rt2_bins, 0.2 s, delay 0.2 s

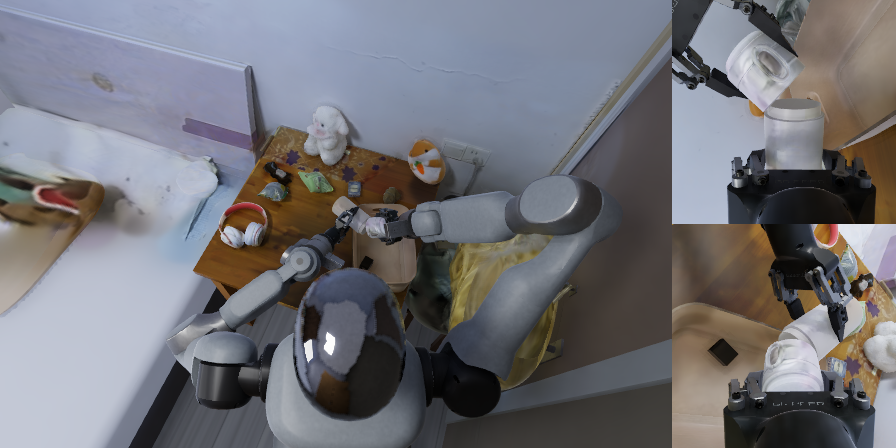R 483 -101 215, 42 36 -83, 83 20 51, 65. L 537 -28 193, 77 -51 -38, -28 27 -92, 66. Camera -113 9 1271, 50 2 -87, 2 -100 -1

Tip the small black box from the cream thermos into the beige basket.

0 132 139 135 133 118 114 194 130 134 132 106 145 131 192
